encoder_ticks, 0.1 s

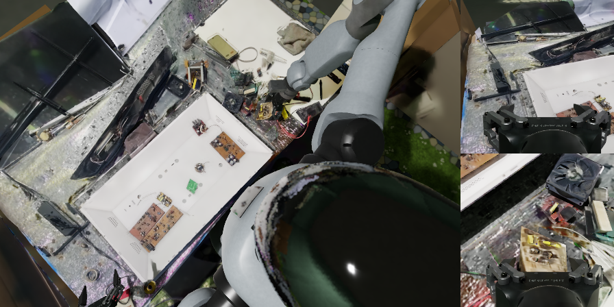R joints -131 -22 24 104 66 -3 -3, 249 -420 13, 18 19 -96, 72 -70 0, 92. L joints 112 -69 -90 -114 -13 28 68, 292 459 223, 74 -31 -60, -38 -93 1, 102. Camera 101 35 1076, 14 -17 -97, -78 -63 0
554,1800,2325,3231,2797,2009,2014,92,3320,1268,1028,752,1905,2366,2822,102

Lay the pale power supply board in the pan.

542,1800,2335,3228,2798,2008,2016,93,3320,1268,1028,752,1905,2366,2822,102
